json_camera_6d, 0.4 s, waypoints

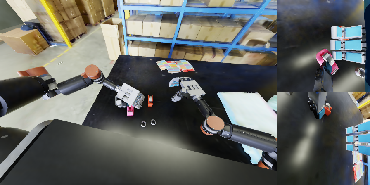R 260 15 661, -15 54 83, -40 73 -56, 99, tips -100 -46 146, -136 -163 144, -109 -182 141, -80 -198 138. L -57 93 678, -3 26 96, 100 -4 4, 6, tips -99 72 131, -87 95 122, -54 97 105, -27 110 95. Base. Head 12 52. Camera 650, -1 -62 -78
{"right": {"position": [0.260, 0.015, 0.661], "rotation": [0.905, 0.413, -0.103, -0.397, 0.731, -0.555], "gripper": 0.099, "thumb": [-0.100, -0.046, 0.146], "index": [-0.136, -0.163, 0.144], "middle": [-0.109, -0.182, 0.141], "ring": [-0.080, -0.198, 0.138]}, "left": {"position": [-0.057, 0.093, 0.678], "rotation": [-0.045, -0.964, 0.263, 0.999, -0.035, 0.041], "gripper": 0.006, "thumb": [-0.099, 0.072, 0.131], "index": [-0.087, 0.095, 0.122], "middle": [-0.054, 0.097, 0.105], "ring": [-0.027, 0.110, 0.095]}, "base": [0.000, 0.000, 0.000], "head": [0.202, 0.902]}

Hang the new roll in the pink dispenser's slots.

{"right": {"position": [0.260, 0.015, 0.661], "rotation": [0.905, 0.413, -0.103, -0.397, 0.731, -0.555], "gripper": 0.101, "thumb": [-0.100, -0.047, 0.146], "index": [-0.135, -0.163, 0.144], "middle": [-0.108, -0.181, 0.141], "ring": [-0.080, -0.198, 0.138]}, "left": {"position": [-0.058, 0.095, 0.681], "rotation": [-0.046, -0.964, 0.264, 0.999, -0.036, 0.041], "gripper": 0.006, "thumb": [-0.099, 0.071, 0.132], "index": [-0.087, 0.096, 0.122], "middle": [-0.053, 0.097, 0.105], "ring": [-0.027, 0.109, 0.094]}, "base": [0.000, 0.000, 0.000], "head": [0.202, 0.901]}
